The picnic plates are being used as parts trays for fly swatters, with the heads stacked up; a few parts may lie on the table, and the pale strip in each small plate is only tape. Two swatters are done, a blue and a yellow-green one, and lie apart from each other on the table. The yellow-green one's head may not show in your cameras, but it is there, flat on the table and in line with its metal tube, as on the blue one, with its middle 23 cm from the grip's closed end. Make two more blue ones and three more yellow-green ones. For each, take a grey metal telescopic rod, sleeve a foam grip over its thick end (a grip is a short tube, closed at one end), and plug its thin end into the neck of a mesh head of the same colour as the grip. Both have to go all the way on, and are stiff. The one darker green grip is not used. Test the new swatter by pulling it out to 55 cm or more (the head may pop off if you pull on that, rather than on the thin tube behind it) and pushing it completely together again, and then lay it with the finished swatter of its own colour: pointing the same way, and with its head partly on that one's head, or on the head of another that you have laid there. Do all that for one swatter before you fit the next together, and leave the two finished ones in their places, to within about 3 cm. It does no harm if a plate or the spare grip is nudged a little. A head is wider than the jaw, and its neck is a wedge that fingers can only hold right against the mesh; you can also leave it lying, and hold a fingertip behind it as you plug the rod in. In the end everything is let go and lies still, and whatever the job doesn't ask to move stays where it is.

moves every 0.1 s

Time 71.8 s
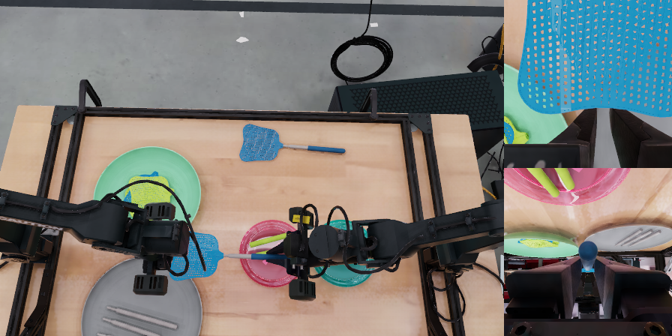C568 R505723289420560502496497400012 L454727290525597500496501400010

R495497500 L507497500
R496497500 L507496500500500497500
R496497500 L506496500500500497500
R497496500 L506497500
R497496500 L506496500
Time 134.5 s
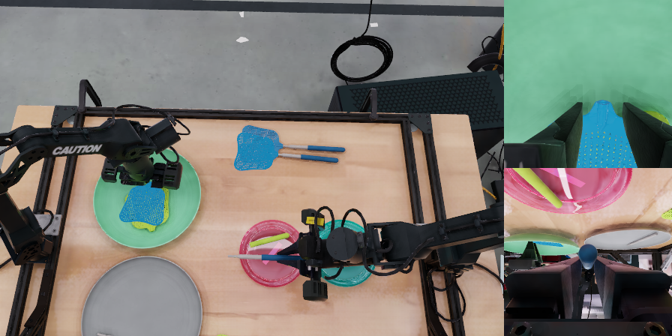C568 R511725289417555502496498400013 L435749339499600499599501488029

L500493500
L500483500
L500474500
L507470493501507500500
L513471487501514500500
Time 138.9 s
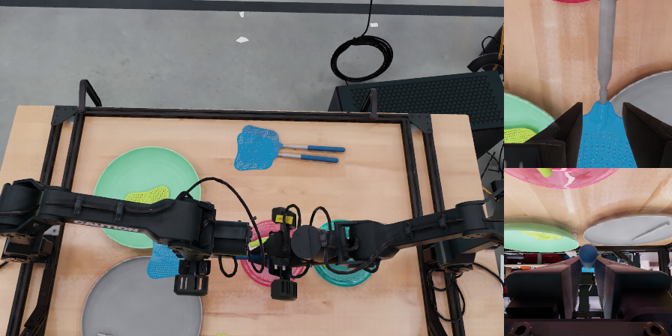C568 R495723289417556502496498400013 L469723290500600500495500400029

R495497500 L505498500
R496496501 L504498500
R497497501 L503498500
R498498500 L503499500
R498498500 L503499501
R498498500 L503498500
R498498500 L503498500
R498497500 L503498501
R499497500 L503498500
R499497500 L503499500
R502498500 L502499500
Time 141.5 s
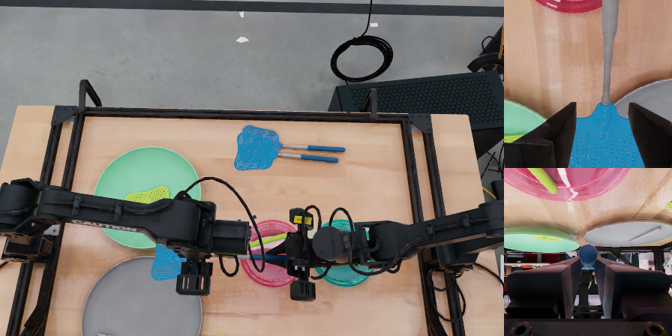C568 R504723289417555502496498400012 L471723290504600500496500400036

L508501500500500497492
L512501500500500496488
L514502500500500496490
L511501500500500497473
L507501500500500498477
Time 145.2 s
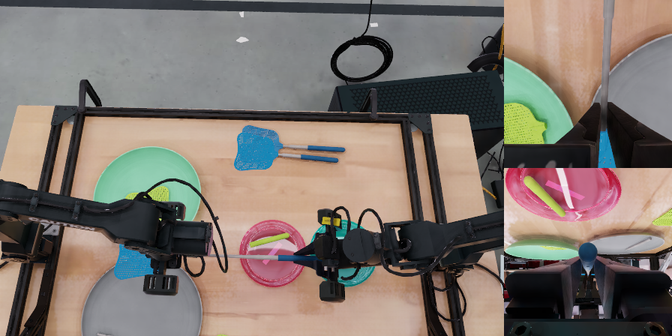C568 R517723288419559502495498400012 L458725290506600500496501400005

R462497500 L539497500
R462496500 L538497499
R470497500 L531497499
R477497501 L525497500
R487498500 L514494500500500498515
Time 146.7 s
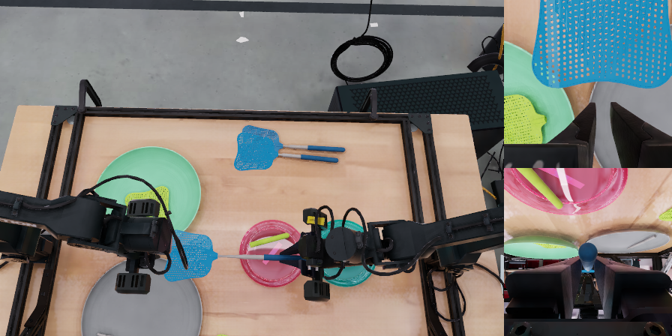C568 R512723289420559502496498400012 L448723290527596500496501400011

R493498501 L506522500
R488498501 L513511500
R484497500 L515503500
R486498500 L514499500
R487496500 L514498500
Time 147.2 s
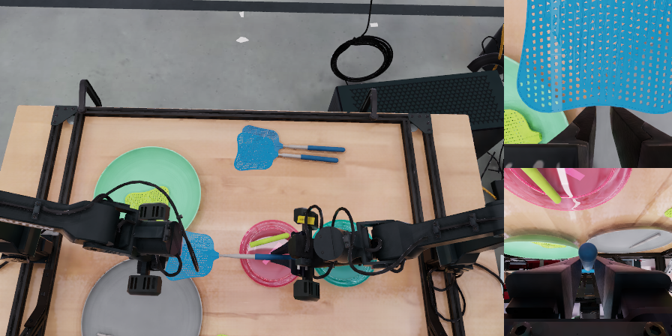C568 R507724289420560503495498400012 L452727290527596500496501400011

R489497500 L511499500
R490497500 L510499500
R493497500 L507499500
R494496500 L507498500
R495496500 L506497500
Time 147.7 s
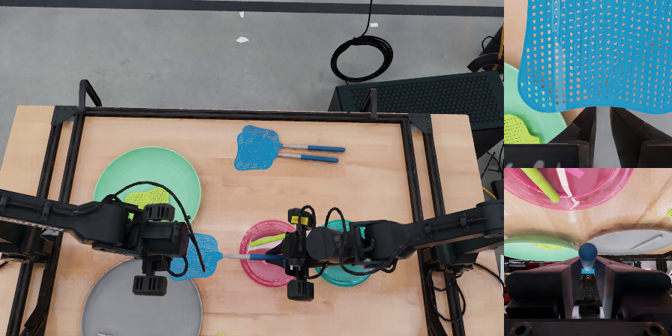C568 R504725289421561503495498400012 L454728290524597500496501400011

R496495500 L505497500
R496494500 L505497500
R496494500 L505497500
R496494500500499503490 L505497500
R496494500 L505497500
R496495500 L506497500
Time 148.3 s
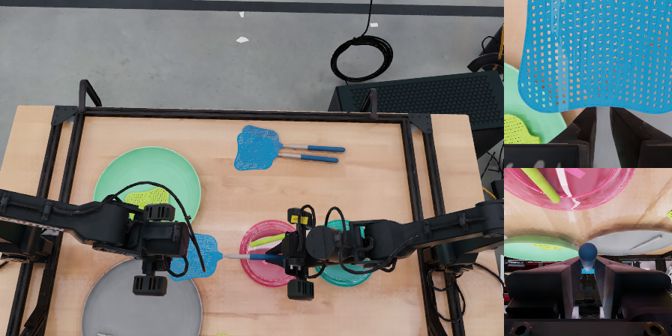C568 R504725289421561502496498400012 L454728290524597500496501400011

R496494499 L505497500
R496494499 L505497500
R497494500 L501497500
R498494500 L496497500
R502497509 L488499492499501496500
R506500517 L481502484499502494500
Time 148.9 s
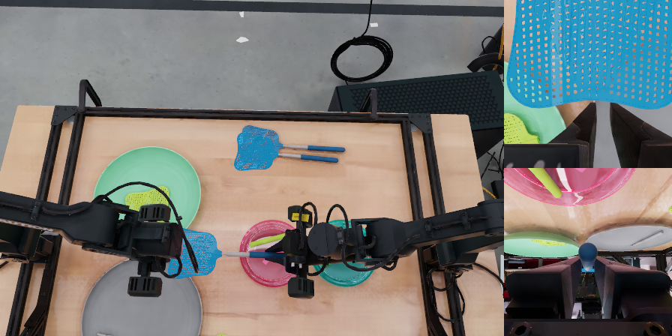C568 R505724291419559502496497400012 L451727288530596499495501400011

R512507534501501501490 L474507464499505490505
R516511547 L473509449499507486505
R520514555501502500490 L469511441498508484505
R521513555 L467510439497508483500
R523513554501501501490 L465511442497508483500
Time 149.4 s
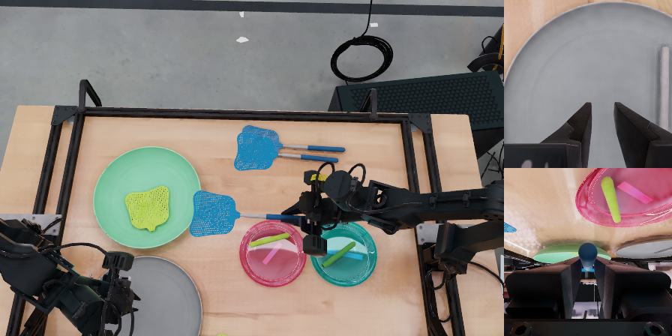C568 R515730315419559504493497400012 L435732263552585492482501402017

R524514553501501501490 L464511445496508484500
R526514552 L472518461497506488500
R528514552501501500490 L482523474498504492500
R530514551501502500490 L492522489499502497500
R531514551 L498517496
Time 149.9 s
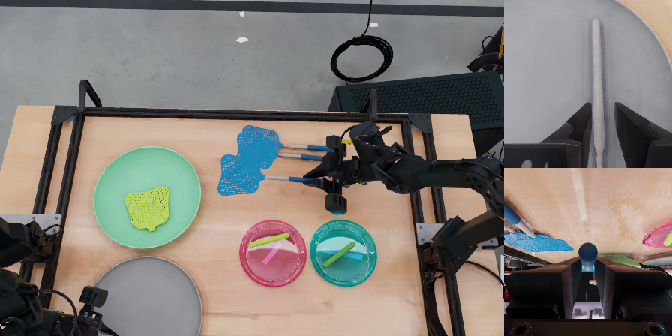C568 R529738339419558506490497401012 L425741249564575484474501403017

R525518540 L501510500
R520521532502501500490 L500503500
R509523516
R503524507
R499516501
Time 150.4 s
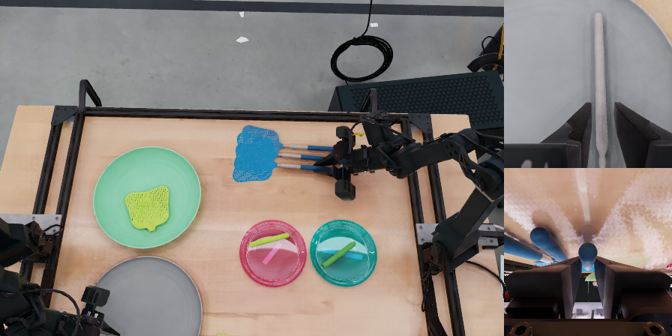C568 R536748349419558507490498401012 L425743249564575484474501403017

R500509501
R499503501500500500514
R500502501500500500509
R500500501500500500507
hold
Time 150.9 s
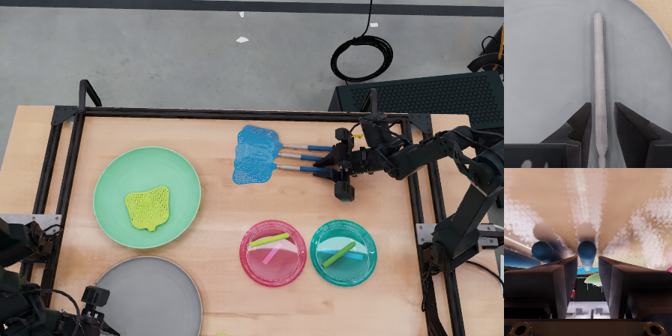C568 R536750349419558506490497401021 L425743249564575484474501403017

hold
hold
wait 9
R500491500
R500482500
R490473489501497500500
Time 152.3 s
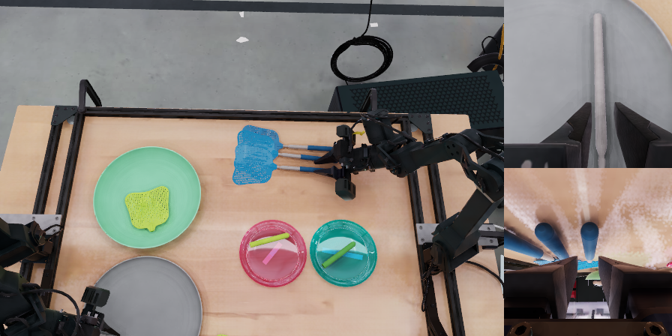C568 R536746349419558507490497401021 L425743249564575484474501403017

R481470478500495500500
R468478459500491500500
R459486447500488500500
R457491438500487499500
R458491437499488499500
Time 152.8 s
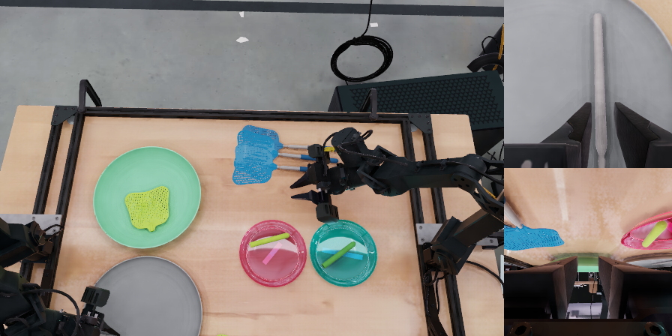C568 R518737326420560493508498400021 L425743249564575484474501403017

R461492437499488499500
R463492437500487499500
R474503451500490499500
R482514466500494500500
R492519485
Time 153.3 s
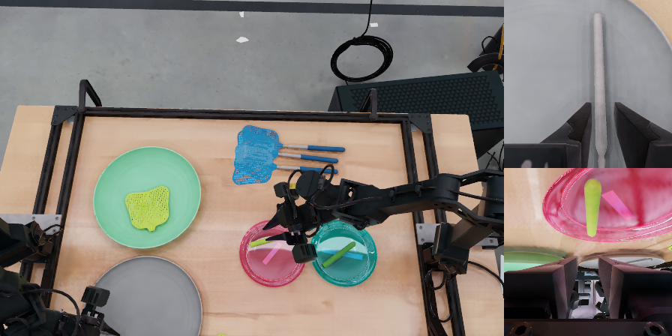C568 R504739304423561480523498403021 L425743249564575484474501403017

R498518495
R501510500
R500503500
hold
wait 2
R500505499 L500505500
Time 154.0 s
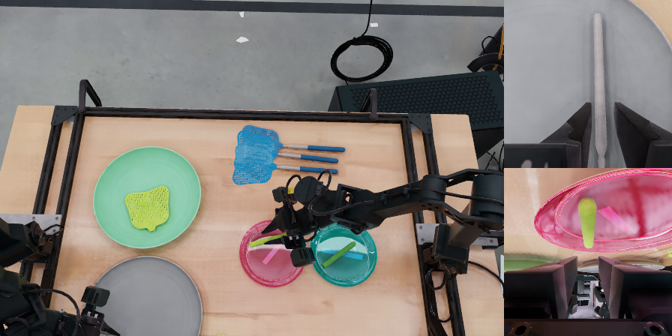C568 R504742303423561480523498403021 L425743249564575484474501403017

R501509500 L500510500
R501515500 L500516501501499500500
R502520499 L500520501
R501516500 L500516501
R501510499 L500509500
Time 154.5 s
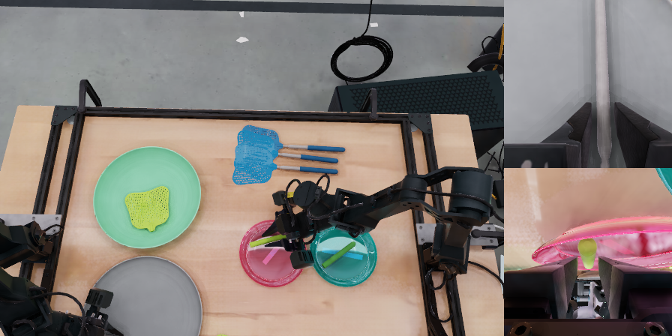C568 R504749303423561480523498403021 L425750249564575484475502403017

R500503500500499500479 L500503500500500500483
R501501500500500499479 L499502500500500500483
R501501499500500499488 L499502501500500500492
R501501500500500500489 L499502502500500500492
R500500500500500500489 L499502501501500501492
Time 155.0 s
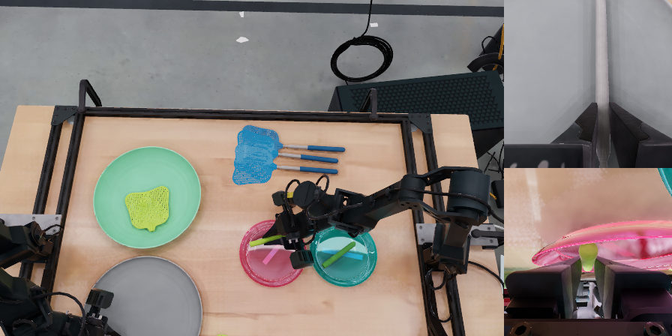C568 R504750303423561480524498403012 L426750248565574484475501403009

L499502501
hold
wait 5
L499501502
hold
L499502502
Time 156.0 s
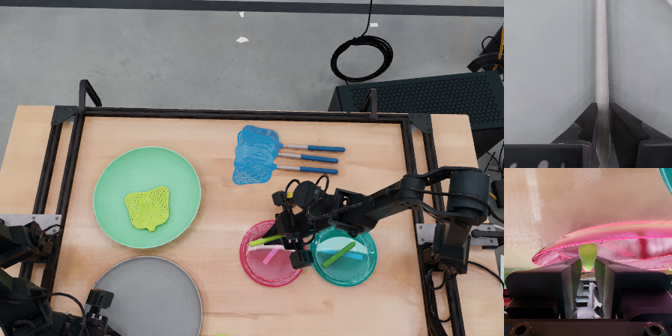C568 R504750303423561480524498403012 L425750248565575484475502403009

hold
hold
R500493500 L500493500
R500485500 L499486501
R496468496500503501490 L505472507499499499492
R492455491500506502490 L510463514499497499492
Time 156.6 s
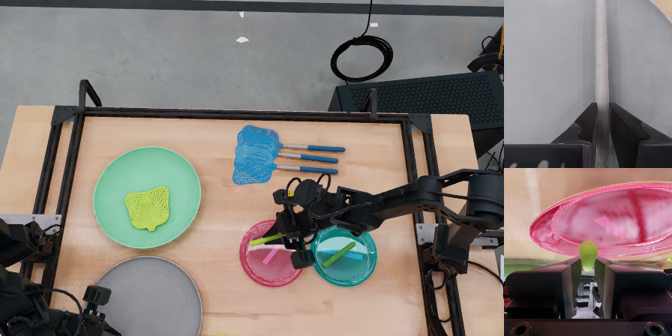C568 R504742302423561481522498402012 L426743251564575486476502403009

R486448479499512501490 L519462531499495499492
R481445472499516501490 L524465544500494499492
R477451471499516501490 L526467553500492499492
R476458477499515501490 L525467555500492499492
R478474485499509501490 L523467556500492499492
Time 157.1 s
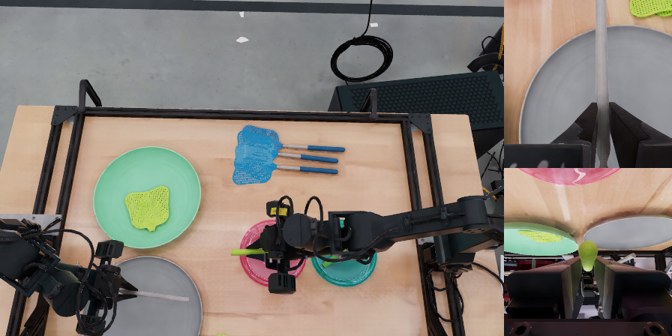C568 R493720290421561500498498400012 L438727274565576493489501401009

R481487494500505501490 L521467557500493499492
R489497500 L521473546500494498492
R495498499 L523478535500495498492
R499498500 L519488517
L516493507
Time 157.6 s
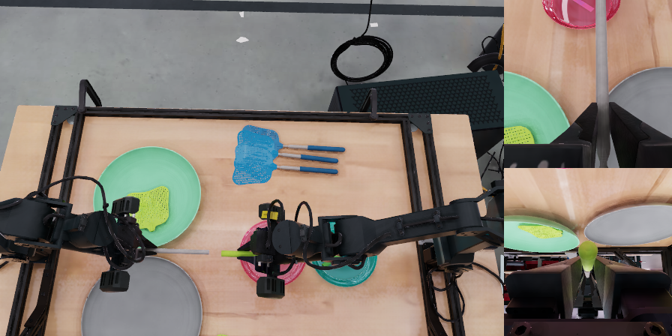C568 R490719290421561502496498400012 L448718291565576498496500400009

R499498500 L508498500
R499498500 L504497500
R499498499 L501498500
hold
hold
L500498500
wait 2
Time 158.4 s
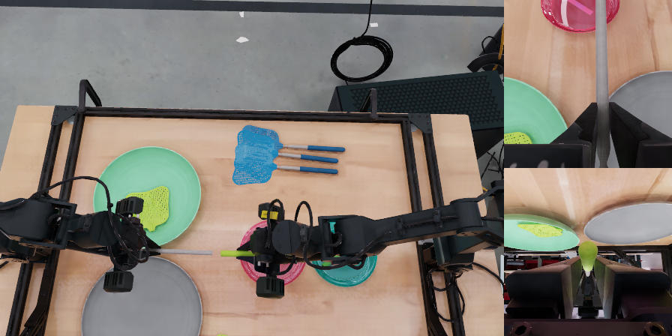C568 R489718290420561502496498400012 L449718291565576498496501400009

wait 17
R499501501
R497500500
R495500500
R493500501
R491500501
R491500501
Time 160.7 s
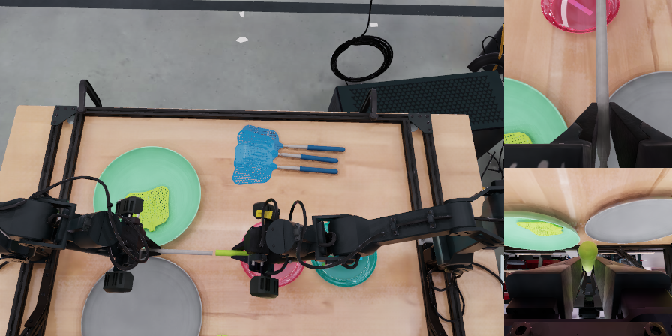C568 R486718290420560503495498400012 L449718291565576498496501400009

R492500500 L502500500
R493500500 L504500500
R495501501 L505500500
R497501500 L505499500
L503500500
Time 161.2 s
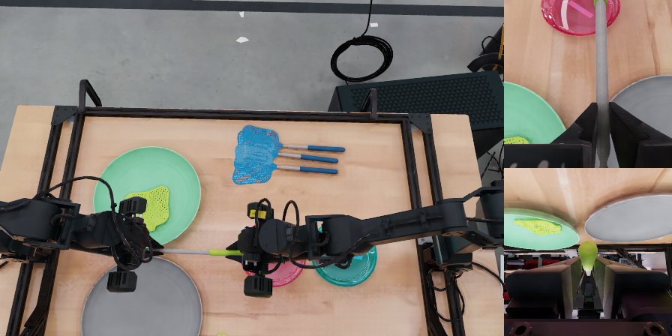C568 R484718290420561503495498400012 L451718291566576498497501400009

L501500500
hold
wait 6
R498500500 L502500500501500499492
R495500501500500502490 L505501500501500498492
R492499501500500504490 L508500500500500497492
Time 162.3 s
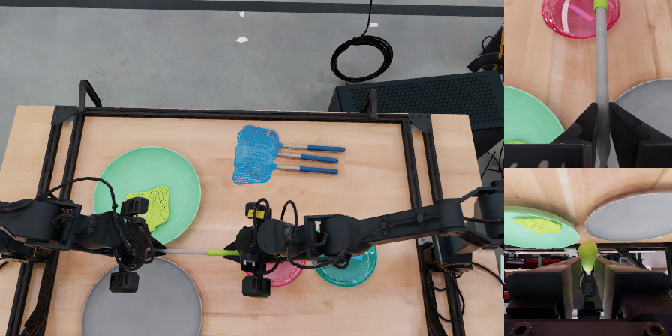C568 R482718290419559503495498400012 L452718291567574499497501400009

R491499500500500504490 L510500500499500496492
R495500500 L506500499
R495500501 L505500500
R494499500 L506499500
R492497500 L508499499
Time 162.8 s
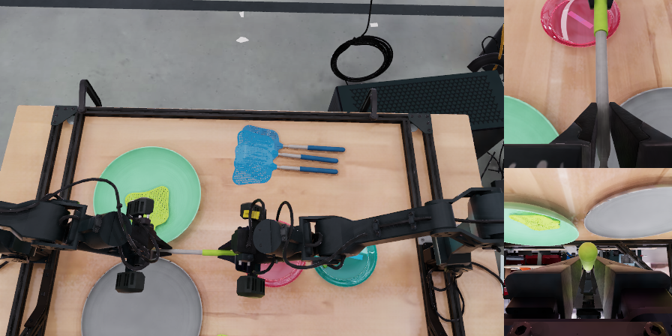C568 R480719290419558502495498400013 L455718290568573498496501400009

R492496501 L508498500
R495497501 L505498500
R494495500 L505497500
R494496500500500502490 L506497499
R494496500 L506497500
